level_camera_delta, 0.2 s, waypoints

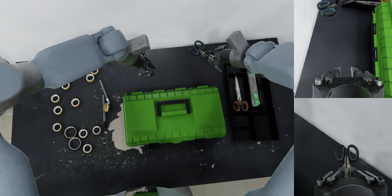R 236 910 472, -38 81 45, 71 -5 70, 13. L 29 916 403, 46 88 9, 19 0 -98, 27. Camera 1014, 0 95 30, 100 0 0

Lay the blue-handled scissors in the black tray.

R578507465494541501487 L500500500500500500499
